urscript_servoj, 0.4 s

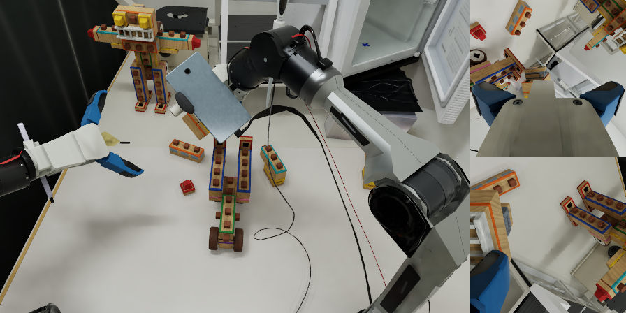R joints 34 98 -101 2 56 34, 423 0 244, 49 37 -79, 50 63 60, 29. L joints 24 69 -36 -80 59 114, 354 172 222, 72 -62 -31, 63 41 66, 90. Camera -136 -16 705, 66 -5 -75, -3 -100 5
servoj([0.5889, 1.7081, -1.7686, 0.0421, 0.9692, 0.5866]) # right
rq_move(204) # right
servoj([0.4129, 1.2097, -0.6329, -1.4028, 1.0230, 1.9854]) # left
rq_move(94) # left

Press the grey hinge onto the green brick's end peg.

servoj([0.7030, 1.8024, -1.8510, -0.0002, 0.8835, 0.8628]) # right
rq_move(255) # right
rq_move(93) # left
